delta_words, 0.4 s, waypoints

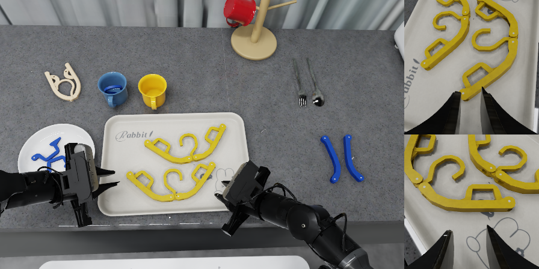R 89 682 205, -60 67 44, 56 -5 83, 28. L -166 639 213, 64 67 37, 26 27 -93, 19. Camera 745, 5 89 46, 100 -6 0

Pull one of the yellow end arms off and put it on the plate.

R left 86 near 8 tipnear 1 ccw 13 tipright 1 open 1 L right 19 up 5 near 2 tipaway 1 cw 4 tipleft 1 open 1
